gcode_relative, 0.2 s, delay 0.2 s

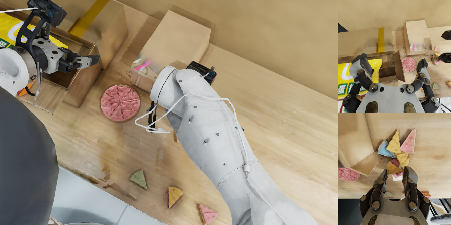R 474 -27 44, 17 -1 -99, -2 -100 0, 43. L 465 253 215, 82 -10 -56, -12 -99 0, 120. Camera 154 -152 965, 33 18 -93, 48 -88 0

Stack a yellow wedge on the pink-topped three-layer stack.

T1 G91 G1 X-8.2 Y-9.0 Z3.7 A-0.1 B-1.4 C8.2 S32.1
